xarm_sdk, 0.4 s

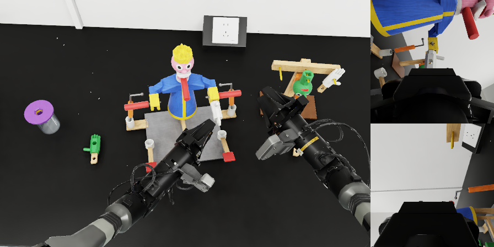R 545 -209 212, 85 52 10, 4 12 -99, 31. L 484 -74 167, 72 -69 9, -13 -1 99, 49. Camera 135 -4 824, 49 -2 -87, -3 -100 1
right.set_servo_cartesian([544.6, -209.4, 212.2, -84.4, 4.9, -58.0])
right.set_gripper_position(308)
left.set_servo_cartesian([484.0, -74.5, 167.5, 84.9, -5.8, 46.5])
left.set_gripper_position(482)

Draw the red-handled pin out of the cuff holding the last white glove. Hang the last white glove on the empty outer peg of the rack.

right.set_servo_cartesian([544.2, -189.0, 184.3, -86.1, 2.7, -54.7])
right.set_gripper_position(295)
left.set_gripper_position(498)
